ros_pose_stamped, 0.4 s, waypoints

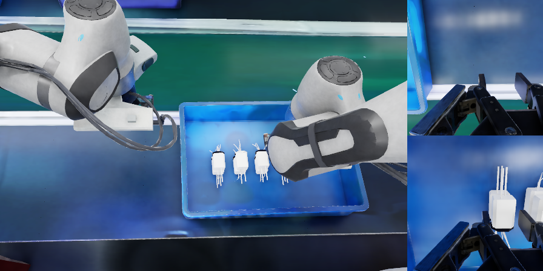R 351 -246 52, 0 0 -100, -2 100 0, 42. L 392 129 139, 0 0 -100, -2 100 0, 42. Camera 0 7 857, 45 -6 -89, -3 -100 5
right_pose: {position: {x: 0.3506, y: -0.2462, z: 0.0522}, orientation: {x: -0.010, y: 1.000, z: -0.001, w: 0.001}}
right_gripper: {position: 0.0420}
left_pose: {position: {x: 0.3920, y: 0.1294, z: 0.1388}, orientation: {x: 0.010, y: -1.000, z: -0.002, w: 0.000}}
left_gripper: {position: 0.0424}

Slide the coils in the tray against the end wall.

right_pose: {position: {x: 0.3391, y: -0.2623, z: 0.0842}, orientation: {x: 0.196, y: 0.981, z: -0.002, w: -0.008}}
right_gripper: {position: 0.0139}
left_pose: {position: {x: 0.3919, y: 0.1293, z: 0.1388}, orientation: {x: 0.010, y: -1.000, z: -0.003, w: 0.000}}
left_gripper: {position: 0.0420}
